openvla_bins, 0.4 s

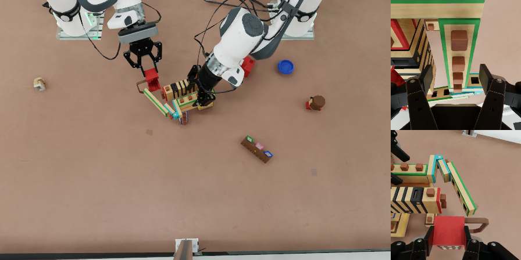R -166 -214 951, 21 81 55, -93 33 -13, 45. L -14 -120 943, -47 45 76, 36 88 -30, 66. Camera 1050, 2 -32 -95

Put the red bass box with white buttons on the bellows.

128 128 128 128 128 128 11 128 128 129 128 128 128 189
